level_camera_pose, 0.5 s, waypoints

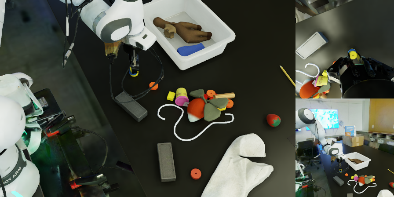R -57 1009 886, 1 100 2, -15 -2 99, 33. Camera 1048, 0 81 59, 100 0 0
R486752471501600502485498599033

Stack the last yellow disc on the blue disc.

R485751471500600499487501599000
